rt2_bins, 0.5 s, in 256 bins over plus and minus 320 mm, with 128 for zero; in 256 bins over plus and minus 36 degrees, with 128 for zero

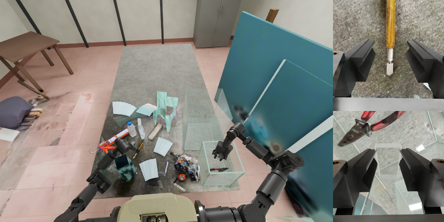R 398 -454 155, 0 0 -100, 52 85 0, 29. L 554 211 67, 24 -14 -96, -47 -88 1, 42. Camera -42 -50 1268, 65 -3 -76, -7 -100 -2

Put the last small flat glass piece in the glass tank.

0 127 128 90 128 128 128 205 128 128 128 128 128 128 110
